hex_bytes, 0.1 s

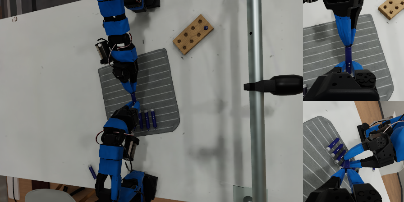R -267 545 -12, -2 48 -88, -37 -82 -44, 4. L -254 575 -51, 1 86 50, 100 0 -2, 11. Camera 665, -34 94 -7, 94 34 0

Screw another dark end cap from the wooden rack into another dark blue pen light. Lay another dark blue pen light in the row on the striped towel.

7F48048008007FD8E5FFF800800800800800800FFF
